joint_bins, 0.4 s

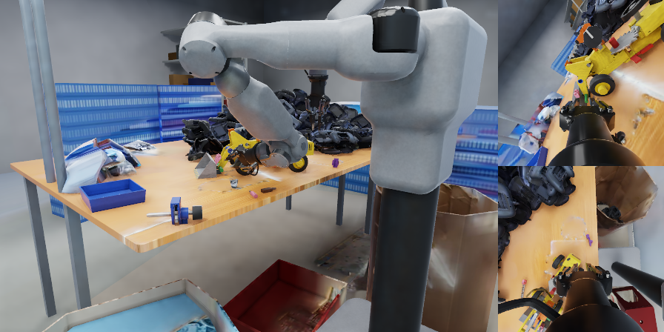R joints 95 74 -132 115 -100 26 42, 388 -189 160, 6 -9 -99, -100 2 -6, 24. L joints 151 51 -74 -120 -67 15 -73, 539 114 54, 94 -13 -32, -34 -56 -75, 29. Camera -249 853 295, 67 -71 -23, -73 -68 0

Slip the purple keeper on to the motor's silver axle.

117 129 126 144 112 135 111 73 128 128 128 128 128 128 128 85
